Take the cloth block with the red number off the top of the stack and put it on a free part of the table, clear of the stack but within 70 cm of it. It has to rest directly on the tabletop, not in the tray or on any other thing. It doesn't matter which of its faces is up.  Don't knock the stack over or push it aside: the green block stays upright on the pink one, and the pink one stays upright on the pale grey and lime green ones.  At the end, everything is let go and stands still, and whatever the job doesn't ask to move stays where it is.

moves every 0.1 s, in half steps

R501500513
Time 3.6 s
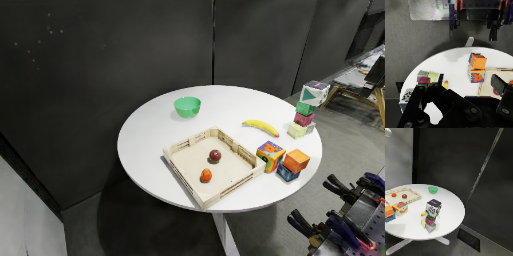C537 R616563360494600507417499444088e659472244

R503500525
R508500565498498499500
R513498601
R520500643493494496500
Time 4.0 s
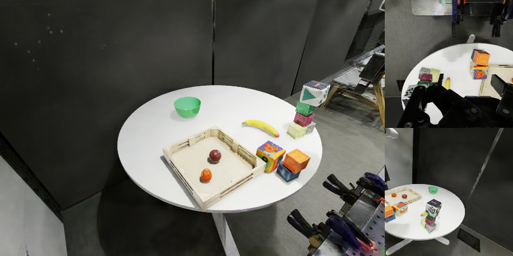C537 R617562367493599508417499444088e657469251

R524504670491492492500
R522512688489492491500
R520518695489492491500
R516524698489492491500
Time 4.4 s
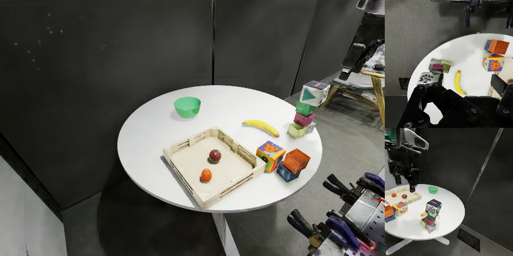C537 R621563390496600506419500442088e648462274

R516528698488490492500
R513534684490492494500
R512538670490492494500
R508534629492494495500
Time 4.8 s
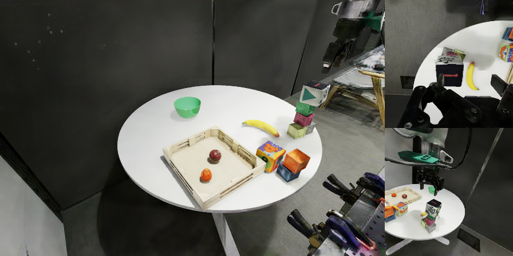C537 R624568415499600503420501439088e637463299

R504526593493496496500
R503512554494496498500
R502500527494498501500
R502492511
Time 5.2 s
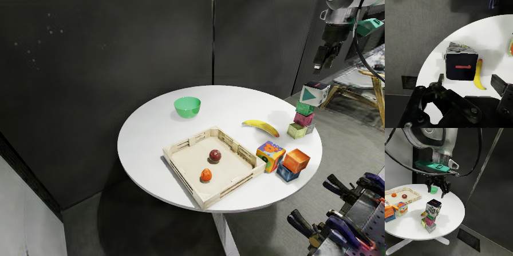C537 R624572424502600502421503439088e631466310

R502490504
R502490501
R503492499
R502496501
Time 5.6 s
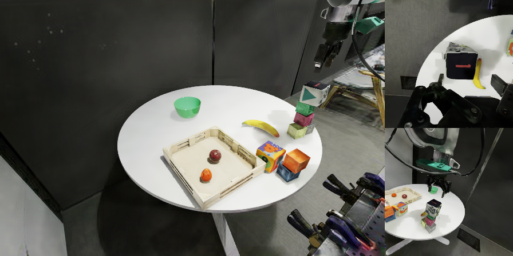C537 R624571424501600501421501438088e631466310

hold
hold
hold
hold
